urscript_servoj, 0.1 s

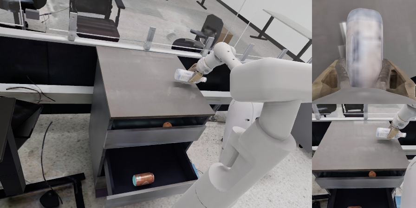R joints 8 29 -3 54 14 76 -75, 683 -200 71, 32 28 -90, 94 -20 27, 59. Camera -208 510 700, 65 -41 -64, -29 -91 29
servoj([0.1454, 0.5046, -0.0455, 0.9463, 0.2402, 1.3225, -1.3143])
rq_move(169)

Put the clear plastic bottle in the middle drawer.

servoj([0.1453, 0.4994, -0.0470, 0.9460, 0.2403, 1.3238, -1.3134])
rq_move(228)
